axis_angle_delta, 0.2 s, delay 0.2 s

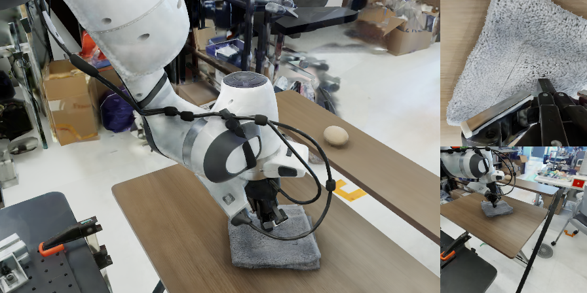R 663 40 32, 17 -2 -98, 2 100 -1, 0. Camera 288 -429 625, 41 72 -55, 87 -49 0

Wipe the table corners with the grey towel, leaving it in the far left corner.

position: 3.5 -5.6 -0.8; rotation: 0.68 0.19 0.71 1.4; gripper: 0.0
